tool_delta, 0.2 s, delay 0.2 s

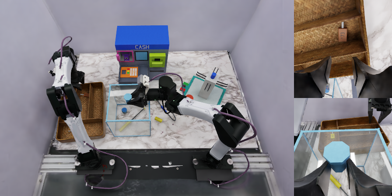R -95 731 407, -100 3 -1, -1 1 100, 26. L -405 853 573, -25 97 4, 14 -1 99, 37. Camera 979, -1 87 49, 100 1 0

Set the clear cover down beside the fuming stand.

R539499499500499500474
